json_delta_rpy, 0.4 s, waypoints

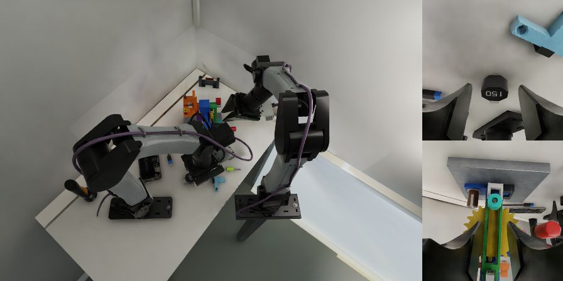R 294 -80 103, 1 45 -89, -100 -8 -5, 32. L 104 36 24, 2 -2 -100, -89 -46 -1, 60. Camera -192 -8 837, 47 -2 -88, -2 -100 1

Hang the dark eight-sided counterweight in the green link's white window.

{"right": {"position": {"x": 0.2, "y": -0.1, "z": 0.0}, "grip": 0.38}, "left": {"position": {"x": -2.0, "y": 6.8, "z": -9.3}, "rotation": {"roll": 0.9, "pitch": 0.5, "yaw": -0.5}}}
